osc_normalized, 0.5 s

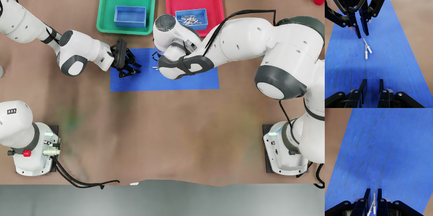R 331 -26 32, -2 -1 -100, -92 -39 2, 15. L 314 103 17, -7 -69 -72, -99 11 0, 24. Camera -158 -23 1257, 23 1 -97, 0 -100 -1

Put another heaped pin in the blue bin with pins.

[0.001, 0.001, -0.055, -0.003, 0.000, 0.003, 0.63, 0.000, 0.000, 0.000, 0.000, 0.000, 0.000, 0.44]
